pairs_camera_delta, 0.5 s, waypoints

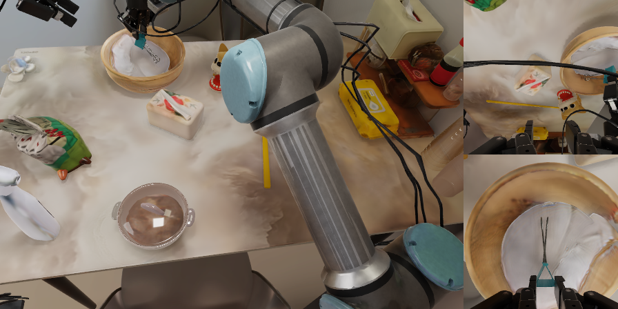R -276 -364 974, -26 43 87, -66 58 -48, 25. L -344 -301 698, 64 35 69, -16 -81 56, 42. Camera 748, 8 -58 -81

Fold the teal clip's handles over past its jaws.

R: position x=-2 y=+13 z=+17 rotation rx=-0.1 ry=+0.0 rz=+0.0 grip=-24 | L: position x=+0 y=+0 z=+0 grip=+1
